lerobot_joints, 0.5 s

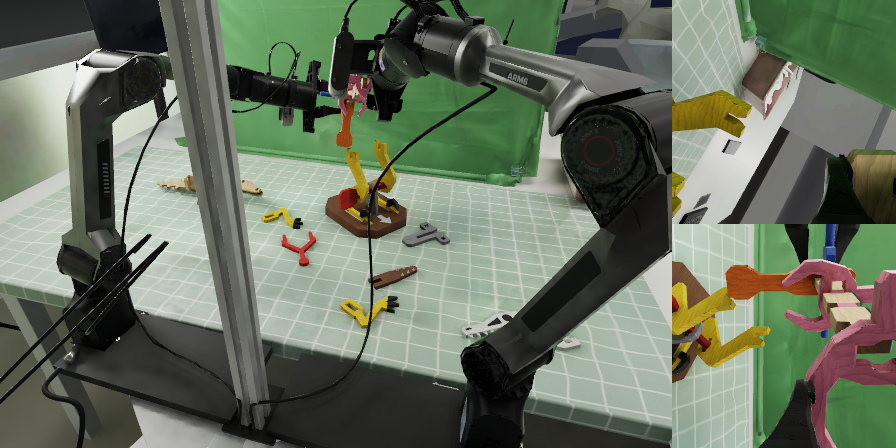R joints 49 73 -72 -38 39 -38, 321 -64 350, 83 35 -44, 46 3 89, 65. L joints -12 107 -84 -89 40 -13, 491 50 255, 58 -76 -28, 47 3 88, 24. Camera -390 -207 531, 81 25 -54, 29 -96 0
{"right_j1.pos": 48.5, "right_j2.pos": 73.1, "right_j3.pos": -72.0, "right_j4.pos": -37.9, "right_j5.pos": 38.8, "right_j6.pos": -38.3, "right_grip.pos": 65, "left_j1.pos": -11.5, "left_j2.pos": 107.2, "left_j3.pos": -83.7, "left_j4.pos": -88.8, "left_j5.pos": 40.2, "left_j6.pos": -13.4, "left_grip.pos": 24}

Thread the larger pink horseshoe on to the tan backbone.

{"right_j1.pos": 47.9, "right_j2.pos": 74.8, "right_j3.pos": -72.1, "right_j4.pos": -38.5, "right_j5.pos": 37.4, "right_j6.pos": -37.6, "right_grip.pos": 24, "left_j1.pos": -11.5, "left_j2.pos": 107.2, "left_j3.pos": -83.7, "left_j4.pos": -88.8, "left_j5.pos": 40.2, "left_j6.pos": -13.3, "left_grip.pos": 0}
